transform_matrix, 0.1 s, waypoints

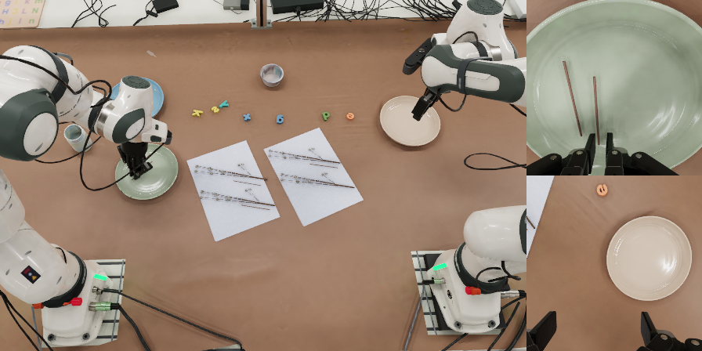R 412 -446 222, -1 0 -100, 70 -71 0, 88. L 338 416 27, -27 24 -93, -67 -74 1, 16. Camera -238 22 1154, 44 -1 -90, -3 -100 -1
right matrix: 0.715 0.699 -0.007 0.412 0.699 -0.715 -0.002 -0.446 -0.006 -0.004 -1.000 0.222; gripper: 0.088
left matrix: 0.687 -0.675 -0.269 0.338 -0.632 -0.738 0.238 0.416 -0.359 0.006 -0.933 0.027; gripper: 0.016

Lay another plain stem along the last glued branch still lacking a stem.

right matrix: 0.717 0.698 0.001 0.410 0.698 -0.717 0.001 -0.446 0.001 0.000 -1.000 0.223
left matrix: 0.686 -0.681 -0.256 0.353 -0.640 -0.732 0.233 0.405 -0.346 0.004 -0.938 0.022; gripper: 0.015
